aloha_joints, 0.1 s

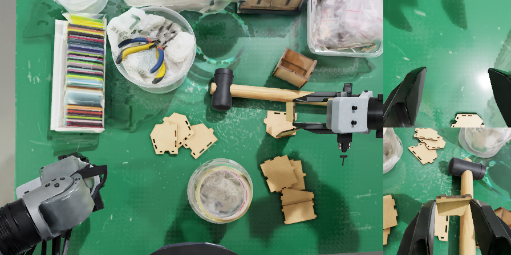R joints -98 -89 104 18 75 -33 72, 291 -166 99, 14 84 -53, 98 -3 22, 32. L joints -157 78 -126 -38 95 -77 31, 185 186 54, 3 9 -100, 94 33 6, 63. Camera 162 12 742, 16 0 -99, -2 -100 0
[-2.737, 1.356, -2.192, -0.669, 1.662, -1.338, 0.540, 0.77, -1.702, -1.546, 1.821, 0.316, 1.305, -0.574, 1.264, 0.39]

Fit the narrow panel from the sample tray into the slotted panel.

[-2.737, 1.356, -2.192, -0.669, 1.662, -1.338, 0.540, 0.78, -1.649, -1.519, 1.833, 0.430, 1.431, -0.521, 1.398, 0.21]
